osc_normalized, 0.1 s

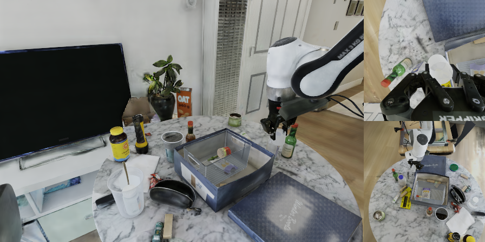R 456 -103 199, -7 -23 -97, 48 85 -23, 46. Camera 252 595 587, 65 -61 -45, -69 -72 -2

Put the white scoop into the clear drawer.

[0.062, 0.033, -0.002, -0.011, 0.010, 0.042, 0.86]
